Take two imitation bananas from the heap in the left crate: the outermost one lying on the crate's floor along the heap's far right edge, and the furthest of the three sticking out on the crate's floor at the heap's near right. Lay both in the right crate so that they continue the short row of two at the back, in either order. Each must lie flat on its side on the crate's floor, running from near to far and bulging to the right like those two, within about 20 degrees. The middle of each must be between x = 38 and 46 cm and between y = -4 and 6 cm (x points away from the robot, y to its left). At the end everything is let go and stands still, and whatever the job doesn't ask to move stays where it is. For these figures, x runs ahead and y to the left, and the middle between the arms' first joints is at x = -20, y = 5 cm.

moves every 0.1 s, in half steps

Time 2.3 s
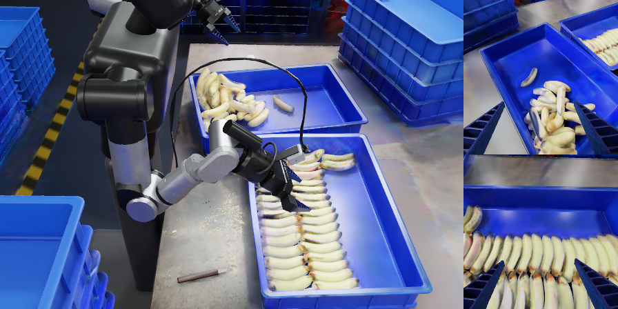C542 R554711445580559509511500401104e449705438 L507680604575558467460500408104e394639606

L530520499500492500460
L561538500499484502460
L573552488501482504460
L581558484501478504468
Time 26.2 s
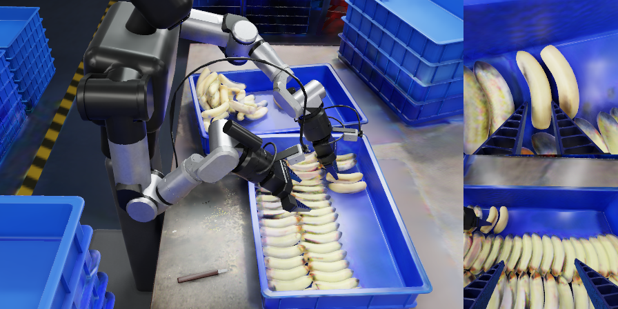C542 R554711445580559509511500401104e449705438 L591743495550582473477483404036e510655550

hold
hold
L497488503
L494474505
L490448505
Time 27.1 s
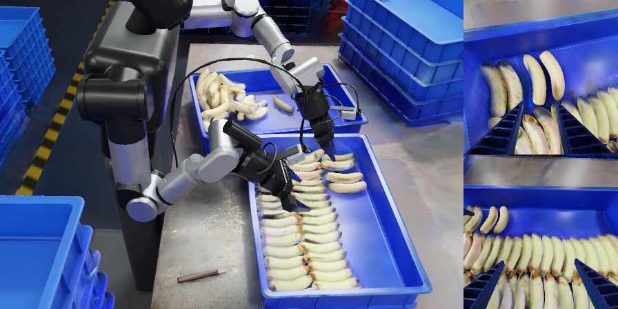C542 R554711445580559509511500401104e449705438 L586724498550583474478483404049e513640562

L487452500e497488529
L492480499e498506518
L495494496
hold
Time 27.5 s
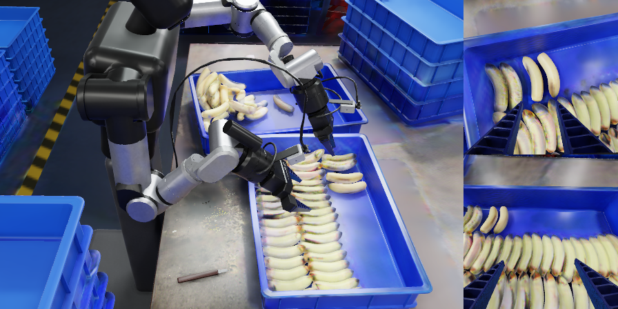C542 R554711445580559509511500401104e449705438 L584719498550583474477484404049e513639565

hold
hold
hold
hold
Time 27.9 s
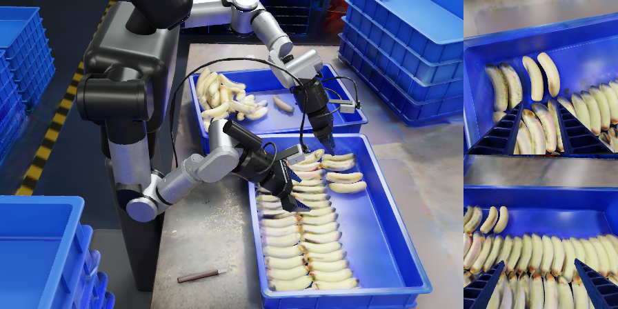C542 R554711445580559509511500401104e449705438 L584719498550583474477484404049e513639565

hold
hold
hold
hold
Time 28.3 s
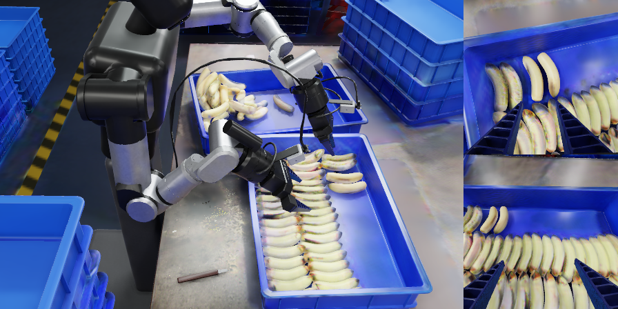C542 R554711445580559509511500401104e449705438 L584719498550583474477484404049e513639565

hold
hold
hold
hold
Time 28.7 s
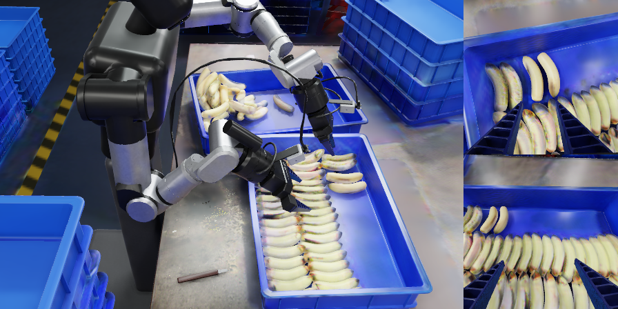C542 R554711445580559509511500401104e449705438 L584719498550583474477484404049e513639565

done
